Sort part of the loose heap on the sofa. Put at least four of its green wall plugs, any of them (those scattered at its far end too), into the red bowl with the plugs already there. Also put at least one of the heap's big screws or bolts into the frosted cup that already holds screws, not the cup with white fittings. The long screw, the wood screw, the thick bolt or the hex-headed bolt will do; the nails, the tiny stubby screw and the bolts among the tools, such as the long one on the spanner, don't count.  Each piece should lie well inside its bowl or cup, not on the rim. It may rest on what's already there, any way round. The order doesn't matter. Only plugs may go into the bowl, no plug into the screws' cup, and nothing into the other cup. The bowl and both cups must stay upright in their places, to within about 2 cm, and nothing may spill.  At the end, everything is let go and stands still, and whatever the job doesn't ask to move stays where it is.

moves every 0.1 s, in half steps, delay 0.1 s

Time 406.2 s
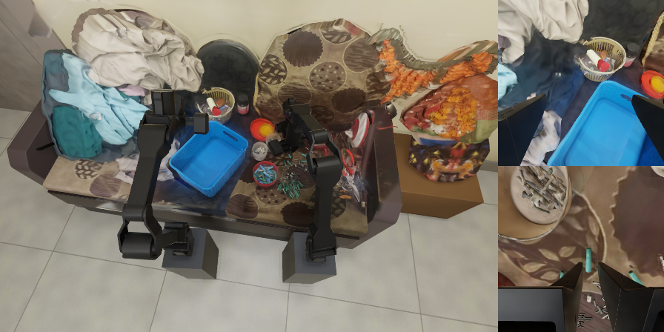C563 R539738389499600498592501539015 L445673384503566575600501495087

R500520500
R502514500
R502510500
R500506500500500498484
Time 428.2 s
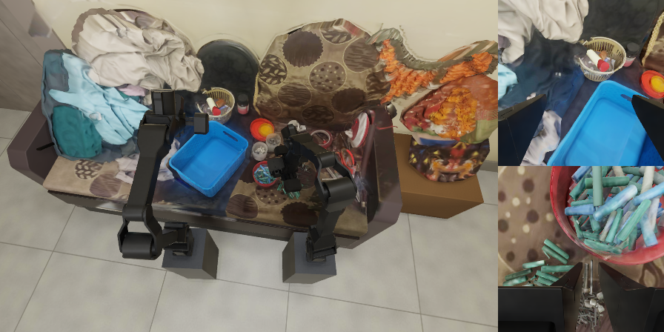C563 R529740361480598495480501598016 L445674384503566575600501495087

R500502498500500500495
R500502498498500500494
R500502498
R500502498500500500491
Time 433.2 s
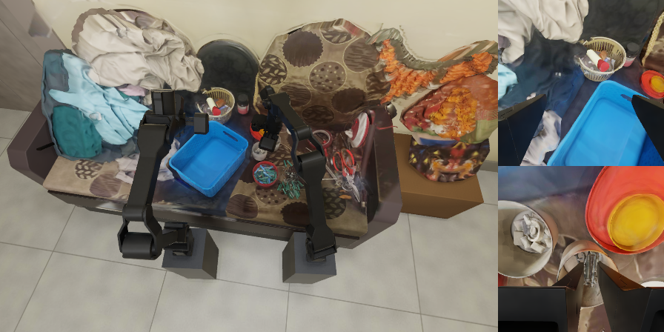C563 R520732402498600507532494595013 L445674384503566575600501495087

hold
hold
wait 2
R500488498
R500474498
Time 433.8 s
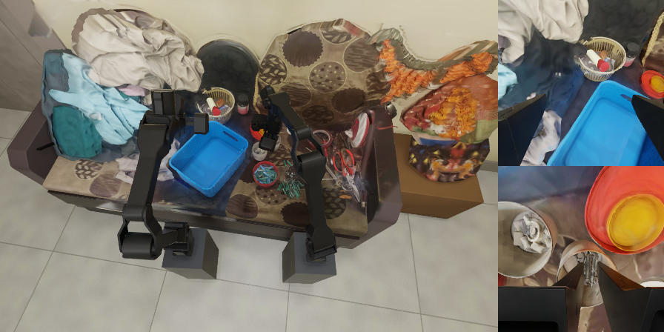C563 R520732402497600507532494595013 L445674384503566575600501495087

R513450487500500500536
R525432479500500500536
R554442460500500500523
R577460442
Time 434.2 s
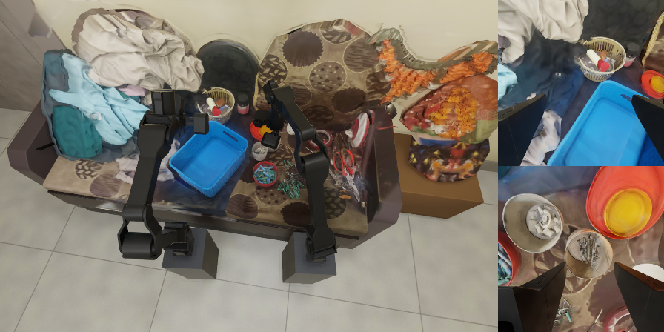C563 R524722399498600507532494594050 L445674384503566575600501495087

R581478440
R572484447
R554488456
R546490464
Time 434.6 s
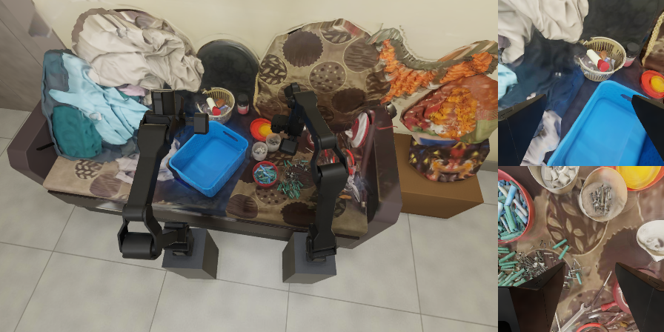C563 R539716388498600507533495594051 L445674384503566575600501495087

R529492477
R519496485
R508498492
R502500496
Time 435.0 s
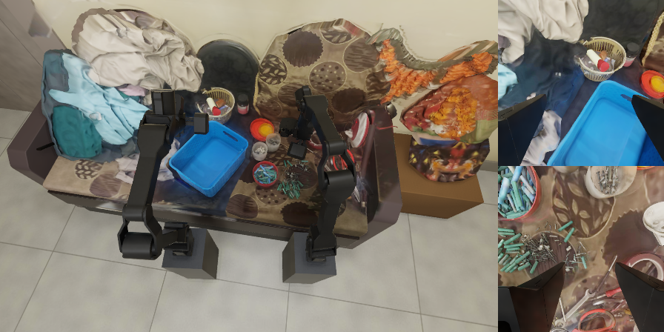C563 R544715383497600507532495594051 L445674384503566575600501495087

hold
hold
hold
hold
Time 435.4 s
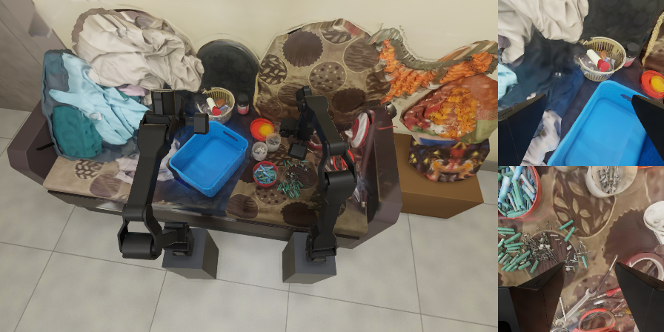C563 R544715383497600507532495594051 L445674384503566575600501495087

hold
hold
hold
hold
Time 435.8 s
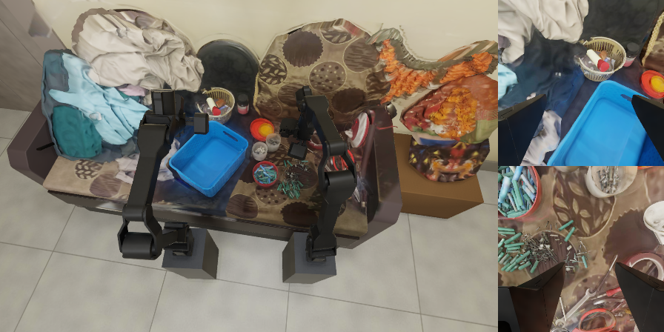C563 R544715383497600507532495594051 L445674384503566575600501495087

hold
hold
hold
hold
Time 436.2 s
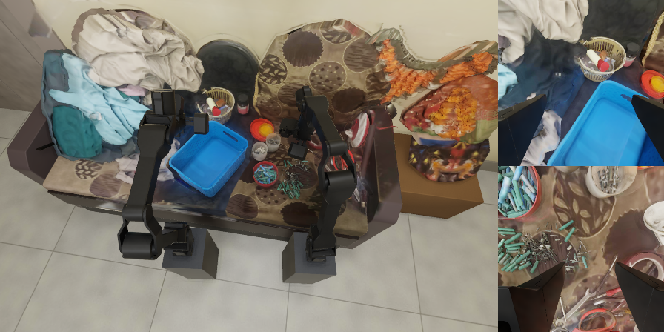C563 R544715383497600507532495594051 L445674384503566575600501495087

done
